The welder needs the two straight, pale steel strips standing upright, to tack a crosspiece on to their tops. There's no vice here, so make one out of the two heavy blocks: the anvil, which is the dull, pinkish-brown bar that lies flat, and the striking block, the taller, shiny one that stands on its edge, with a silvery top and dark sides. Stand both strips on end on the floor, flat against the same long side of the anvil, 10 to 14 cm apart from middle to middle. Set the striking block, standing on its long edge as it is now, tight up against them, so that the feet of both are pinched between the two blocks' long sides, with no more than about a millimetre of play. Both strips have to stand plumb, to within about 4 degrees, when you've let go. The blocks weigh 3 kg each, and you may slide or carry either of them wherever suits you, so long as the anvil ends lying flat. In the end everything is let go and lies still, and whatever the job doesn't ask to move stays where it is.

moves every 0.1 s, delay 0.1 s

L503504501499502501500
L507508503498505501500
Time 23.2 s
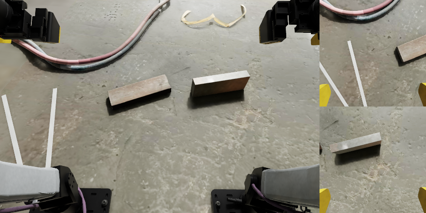C555 R568569339500590545600502496094 L428567344499589546600502498095

L516520506496511503500
L522528510495515504500
L517523510496512503500
L516521513498513504500
L519523515498515505500
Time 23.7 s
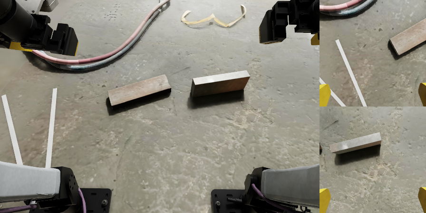C555 R568569339500590545600502496094 L435575344504592539599503484095

L519523513498515505500
L521526514496516504500
L521527515497517505500
L518524514497515504500
L521527513497516504500
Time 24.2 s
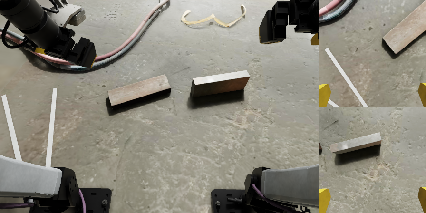C555 R568569339500590545600502496094 L443585348505595531593506465095

L522528514497517504500
L520524512497515504500
L522527513496517504500
L522529514496517505500
L520526511497515504500
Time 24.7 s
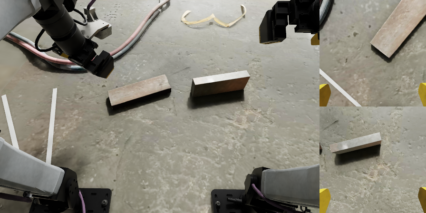C555 R568569339500590545600502496094 L452595351507597523584507446095

L521529511496516504500
L522529512495517504500
L520525511496516504500
L522528511495517504500
L523526513496518504500
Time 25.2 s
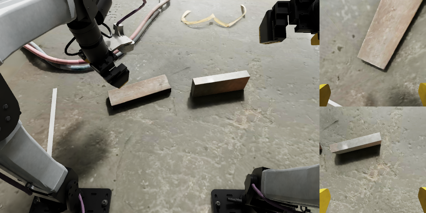C555 R568569339500590545600502496094 L461608354505599513570506429095

L521522512497515503500
L523523514497517503500
L522521514498517503500
L522518515498516502500
L519518513498514502500
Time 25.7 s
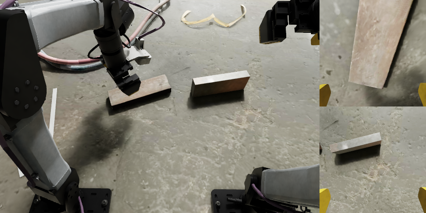C555 R568569339500590545600502496094 L469619357502600505554503416095

L516514510498512502500
L514512509498510502500
L512509508498509501500
L510508506498508501500
L508506504498506501500
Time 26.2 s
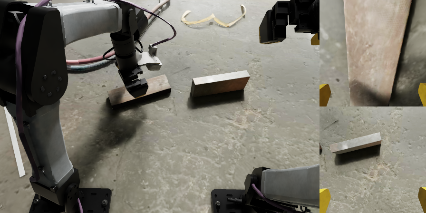C555 R568569339500590545600502496094 L475625360500600501542501409095

L508506504499506501500
L508506504498506501500
L507507503498506501500
L506506504498505501500
L505504502498504501500
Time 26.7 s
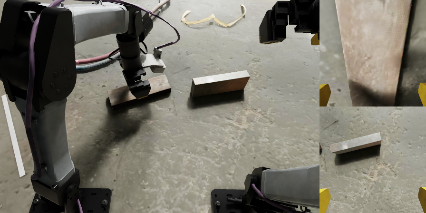C555 R568569339500590545600502496094 L477628361499600500537500407095

L503501502
L502500501
hold
hold
L502500500
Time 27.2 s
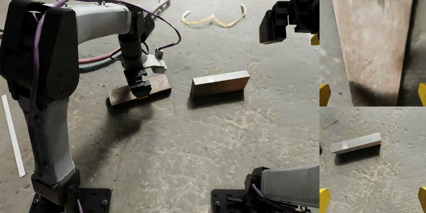C555 R568569339500590545600502496094 L478628362499600500535500406095

hold
L501501498
L500501498
L499501498
hold
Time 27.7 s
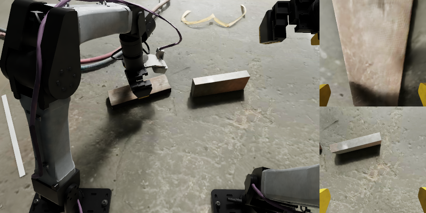C555 R568569339500590545600502496094 L478629362498600499534500406095

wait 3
L500509500
L500519500
L500529500
L500536499
L500528500
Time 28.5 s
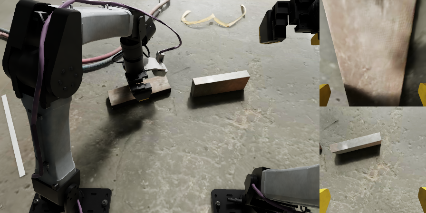C555 R568569339500590545600502496094 L478633362498600498534499406095

L501517502
L501507503503500499460
L501504502502500499460
L500504500501500499460
L499503499501500499460
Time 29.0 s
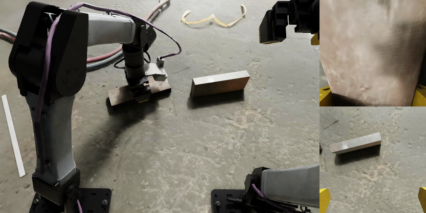C555 R568569339500590545600502496094 L478637362498600498534499406071

L504498497501501497460
L510492496501502495460
L514487494500503493490
L519481492500505491490
L523476490500506489490
L528470490501507487490
L531470487501510487490
L534471484501514487490
L537471481502517487490
L540471478502520487490
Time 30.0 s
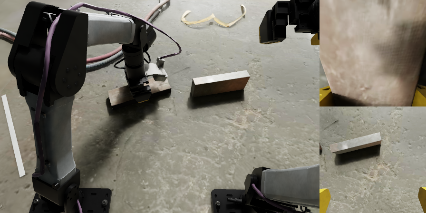C555 R568569339500590545600502496094 L478637362498600498532499405071

L542471477502521487490
L542471477501520486490
L543471477501520486490
L544471477501520485490
L546471476501521485490
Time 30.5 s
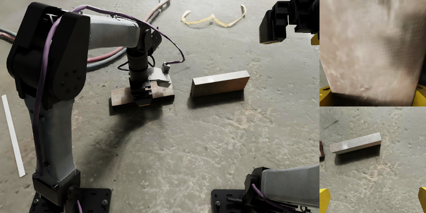C555 R568569339500590545600502496094 L481637358496600499519500402070

L547471476500522484490
L548471476500522484490
L548471475500522483490
L549471474500523483490
L550471473500524483490
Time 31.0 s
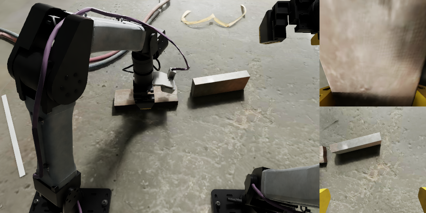C555 R568569339500590545600502496094 L484637355495600500506501400070

L550471474500523482490
L550471474500523482490
R499503501500497499500 L550471474499523482490
R498505503499494499500 L551471474499523482490
R495512507498488497500 L551471474499523481490
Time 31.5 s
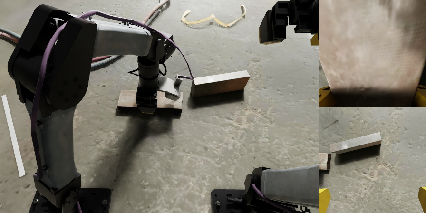C555 R568569339500590544600502497094 L488637351494600501491501400070

R493517511497482495500 L551471474499524481490
R490523515496476494492 L551471473499524481490
R489524518497472494492 L552471473499525481490
R488523518498471494492 L552471472499525481490
R487522518498470494500 L552470472499525481490
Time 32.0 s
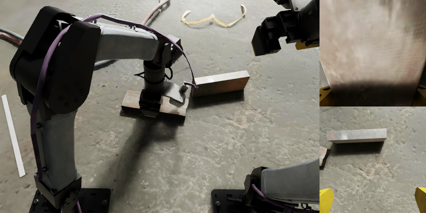C555 R566577342497593537598496518086 L493637348494600502478501402070

R486522518498469494494 L552470472498525481490
R486523519498469495500 L551470472498525481490
R486524518497469495494 L551470472498525480490
R486524517497469495500 L551470472498525480490
R485525516497469495494 L547470475498521481490
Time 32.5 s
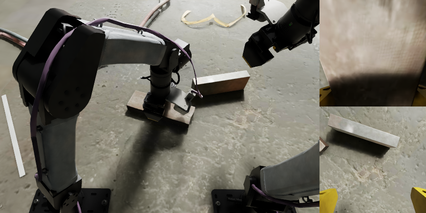C555 R563586348493595529585491551078 L497637344495600503463501407070

R486525515497470495500 L544470477497518481490
R486525515496470495494 L534476482497513484490
R487525515496470495500 L526482486497509487490
R488526514496470494494 L519488489497506489490
R489524514496470494500 L513493491497504492490
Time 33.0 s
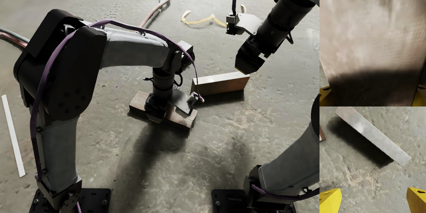C555 R558596354490597520562491578069 L499637343495600503459501409070

R490524514496470493494 L506498492496501495490
R490524515496470493500 L500504494496499497490
R491522516497470493494 L500503494496499497525
R491520517498470493500 L501503494496500497525
R491519516497470493494 L502501493496500497523
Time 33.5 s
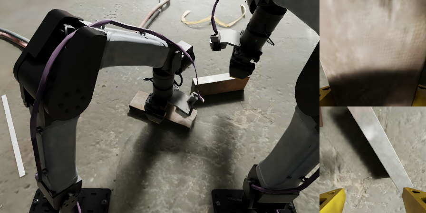C555 R553607359491599509530494595060 L499638342496600503459501409082

R491520516497470493500 L501497496498500498500
R492519514496472493495 L501488497
R494517511497475494500 L500480497
R495513509497479495500 L500475497
R497508506498485496500 L502471499
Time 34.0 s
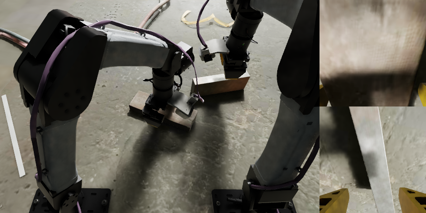C555 R550616365496600504498496600053 L499637341496600501458499409094

R498504505498490497500 L503471499500499497500
R498503502498493498500 L502472499500499497500
R498502501498494498500 L502474498500499497500
R498503500498495499500 L502475498500500497500
R497503501497495499500 L502475499500499497500
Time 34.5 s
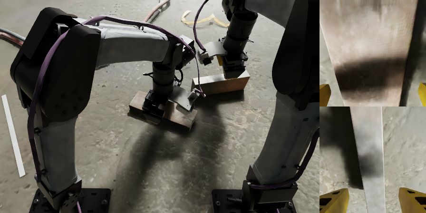C555 R549617366499600503488496599053 L499633342495600500458498409094

R498504501497495499500 L502475499500499497500
R498504500497496499500 L502477499500499497500
R498503498497497499500 L502480498500499497500
R498502498498498499500 L502483498500500497500
R498501498498498499500 L502484499501500496500
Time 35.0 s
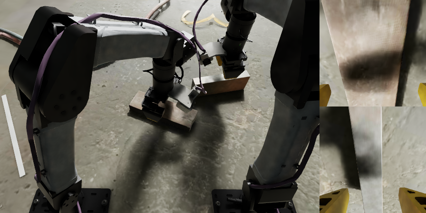C555 R549618367499600503485497599053 L499630341495600499458497409094

R498502498498498500500 L503484500501499496500
R498502498497498500500 L503484500501499496500
R499501498 L502486500501499497500
R499500497 L501491500
R499499496 L500497500
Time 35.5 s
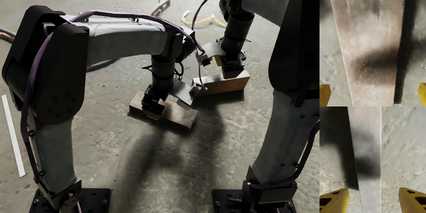C555 R548619367500600502483498599053 L500626341498600500458500409094

R500499497
hold
L500502501
L499502501
L499502501
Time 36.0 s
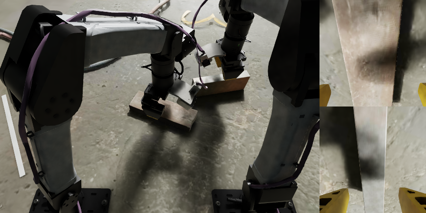C555 R548619366500600500483500598053 L500625341498600500458499409094

L500502501
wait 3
R500509501 L498499500500499500500
R500519501 L496496499500497500500
R500534501 L488494497500492500500
R500546499 L481493496500487500500
R500541501 L480493494500487500500
R500537505 L474496491499483500493
R500533507503500500500 L470501488499480501493
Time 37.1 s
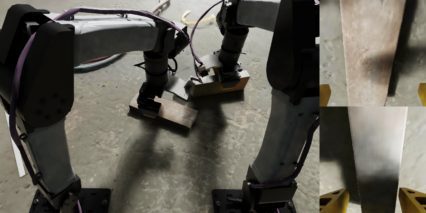C555 R548629365500600498483501598053 L495623342499600501469500405093

R500525505 L464504487499476501492
R500519502 L464504489500474500500
R500511502501500500460 L465503492501473499494
R500508500501500500460 L466503493502472499500
R500508499500500500467 L466504492502472499494
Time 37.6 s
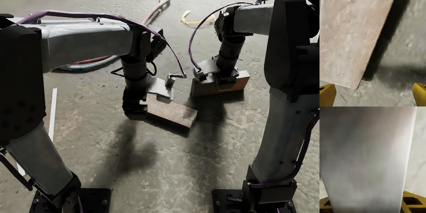C555 R548635366500600500483500598032 L481624338498600498499498400081

R500507501501500500471 L467505491501473499500
R494501504503500502471 L467505491501473500494
R490495508505500505471 L467505492501473500500
R485489510507500507490 L467505491501473500494
R480483513509500509490 L466505491501473500500
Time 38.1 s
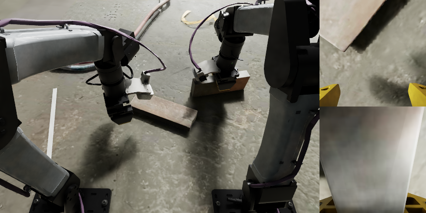C555 R548635366500600500483500598030 L466625335498600498535498406072

R475476516511500511490 L466506491501473500494
R470470519513500513490 L466506491501474500500
R465470518513503514490 L466507491501474500494
R460470517512507514490 L466506490501474500495
R455470517512510514490 L467506490501474500494
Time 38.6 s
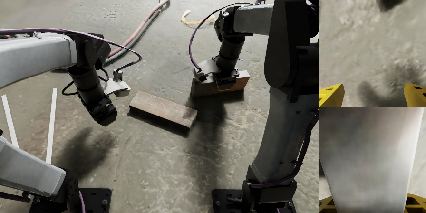C555 R548635366500600500483500599030 L452627332499600498566499424063

R450470516512513515490 L467506490501475500500
R447470515511513515490 L468507490501475500494
R446470514510513516490 L467507490500475500495
R444470513510513517490 L468507490500475500494
R443470513510514518490 L467507491500475500500
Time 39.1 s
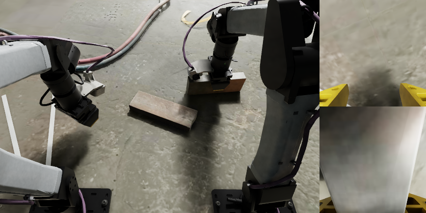C555 R544635366502600501494499600030 L437628329500600498588499452054

R442470512509514519490 L468507490500475501494
R441470511509513519490 L468507490501475501495
R441470511509513519490 L468508489501475501494
R441470510508512520490 L467508489501475501500
R440470509508512520490 L467507490500475501494
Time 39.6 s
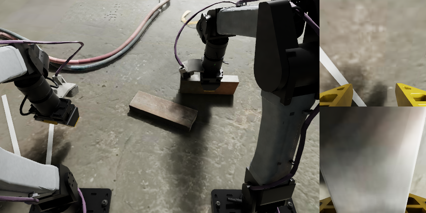C555 R538634366503600501507498600030 L423629326500600498599499486045

R440470509508512520490 L468508491500476501495
R439470508507511521490 L472512492499479500495
R438470507507511521490 L475516494499481500500
R437470506506510521490 L483522497500487500500
R437470505506510521490 L490527499500492501500
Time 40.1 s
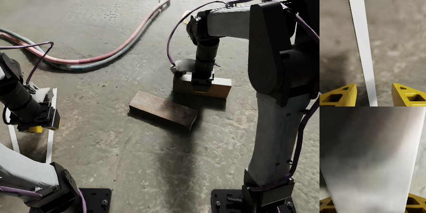C555 R532634364503600501519498598030 L411632322501600498599499516037

R437470503505509521490 L497528499500497501500
R437470502505508521490 L500527499
R437470500504508521490 L499520500
R438471499504507521490 L499515500
R438471497503507520490 L499511499
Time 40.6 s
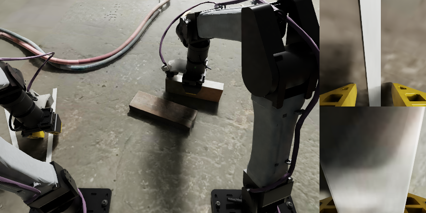C555 R525634362502600501529499596030 L409639322501600498598499521037

R439471495503506520490 L500509497
R439472492502506520490 L501508496
R439473490501505520490 L502508494
R441473487500505519490 L503508494
R442474483499503519490 L502507494
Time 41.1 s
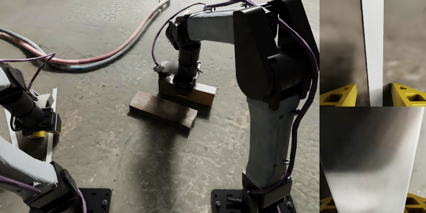C555 R519634360502600500536499593030 L409640323500600500598500521037

R443475480499502518490 L502507494
R445476476498501518490 L502507494
R447477472496501517490 L502507494
R449477468495500517490 L502507494
R452479464494499516490 L502507494
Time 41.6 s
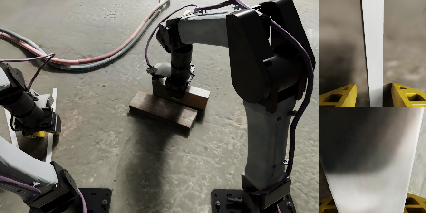C555 R514634357503600500539499592030 L409640323500600500598500521037

R454480459493498515490 L502507494
R457480462493498516490 L502507494
R460480464492498516490 L502507494
R467485474493499514490 L502507494
R473490482495499512490 L502507494
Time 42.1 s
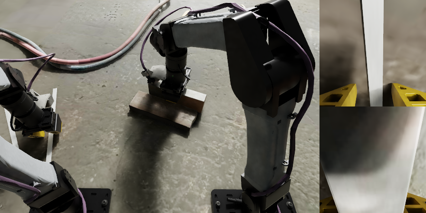C555 R511634354503600501540497592030 L409640323500600500598500521037

R473490482495499512490 L502507494
R477493486496500511490 L502506495
R481497490497500509490 L502507494
R483499493497501508490 L502506494
R484499493498501508490 L502507494
R486501495498501507490 L502507494
R488503496498501506490 L502507494
R490504497498501506490 L502507494
R492506498498501505490 L502507494
R494508500499502504490 L502507494
R496509501499502503490 L502507494
R496509501499502503490 L502507494
R495509501499502503490 L502507494
R495509501499501503490 L502507494
R495509501499502503490 L502506494
R495509501499502503490 L502507494
R495509501499502503490 L502507494
R495509501499501503490 L502507494
R495509500499501503490 L502507494
R494508500499501503490 L502507494
R494509500499501503490 L502507494
R495509500499501503490 L502507494
R495508501499502503490 L502507494
R495509501499501503490 L502507494
R498504501498501502490 L502506494498500500463
R500500502497500501490 L502506494498500500463
R500500501498500501514 L502504493497500500485
R499499501499500501509 L501503494497500500488
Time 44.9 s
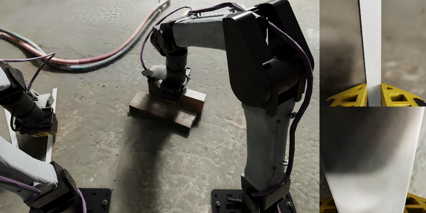C555 R511634354503600500540499592030 L409640324501600500598499521014

R500495501500500500508 L501503493497500500488
R501490500 L501503494497500500488
R501478500 L501500495
R502467500 L500497495
R503455499500501500512 L499485501
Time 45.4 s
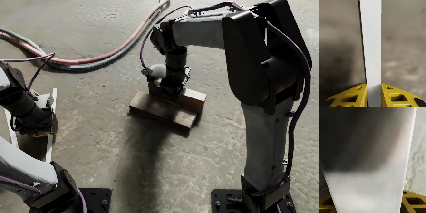C555 R510633355501600500540500592039 L409640324501600500598499521014

R505447496500501500512 L498473507
R512446488503503504519 L504459517502501500490
R518445481506505507513 L510452525507502501490
R524453477508507510511 L523455524510504500490
R524463477509508511505 L530458521513504499490
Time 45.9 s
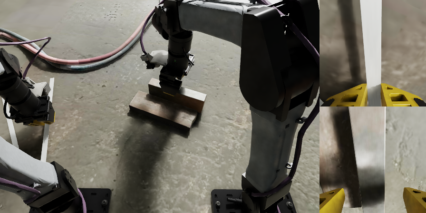C555 R511619354496600503542499591064 L410630329500600503598499520014

R521475480509508512500 L532462521514504498490
R512484489508506509500 L523471516511502498490
R510483492509506510500 L523471518512502498490
R510481492511507512500 L525469520514502499490
R514479488512508513500 L531464524517503499490
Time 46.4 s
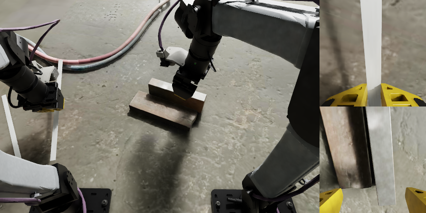C555 R518613346485598510549498587067 L420621335503599515599495514014

R511479492511507511500 L524468521515503499490
R509478494511506511508 L523467521516502499490
R510481493511507512508 L526467521517502499490
R514482488511508513500 L532462524520503500490
R510482491510506511500 L525467522518502500490
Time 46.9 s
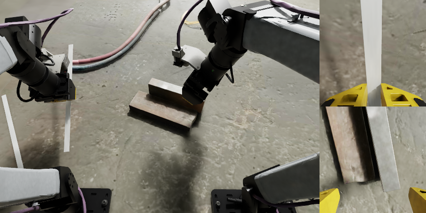C555 R524609341474594521557497582074 L432613339506596527599492508014

R509480493511506511500 L524467522518502499490
R509482492511506512500 L527466521519502499490
R514482488512507513500 L534461523522503499490
R510482491510505510500 L525465520520502500490
R508481492511505511508 L523466518520500499490
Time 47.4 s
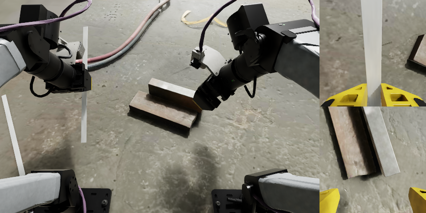C555 R530605336465587533565497576074 L445605343512590541599488498014

R509483491511505512508 L525466517520500500490
R514484487511507513500 L534463516522501500490
R509483490510505510500 L526469514519500499490
R507482491511503510505 L524470513520499499490
R508484489511504511505 L525470513520498498490
